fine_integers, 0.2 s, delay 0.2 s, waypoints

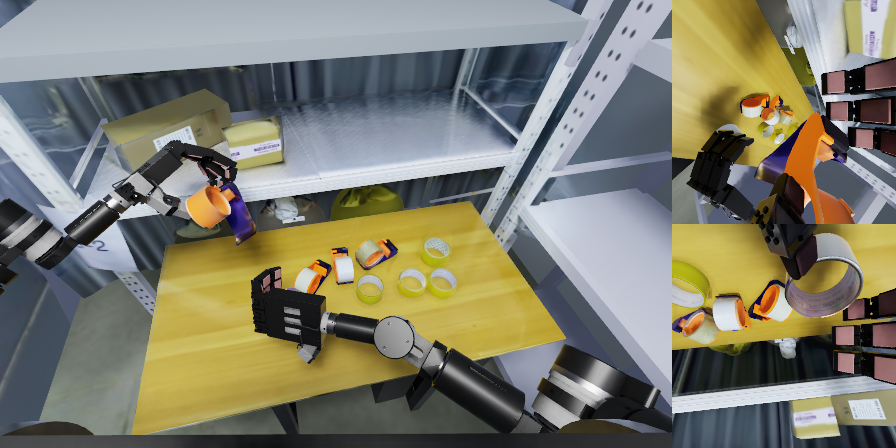R 516 97 164, 7 42 -91, 77 56 31, 66, tips -33 89 161, -9 167 191, -24 182 160, -23 199 131. L 650 277 420, -20 -96 18, -90 26 36, 55, tips -39 -88 165, 2 -172 180, -29 -185 151, -33 -186 110. Base. Camera 113 -3 932, 67 -1 -75, -1 -100 1
51606,9745,16351,-12779,-26610,-6302,6600,-3290,8885,16144,-874,16685,19110,-2384,18153,15994,-2284,19934,13099,65019,27660,42046,10993,-9310,8218,5460,-3944,-8756,16463,168,-17249,17976,-2936,-18538,15061,-3256,-18594,10982,0,0,0

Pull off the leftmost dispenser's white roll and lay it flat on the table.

47709,11280,11652,-11514,-28468,-4078,6564,-3227,8874,16216,-841,16746,19165,-2477,18033,15897,-2263,19954,13114,65031,27695,42075,10996,-9281,8223,5334,-3850,-8788,16496,209,-17324,18035,-2879,-18597,15100,-3309,-18487,10911,-6,-8,3
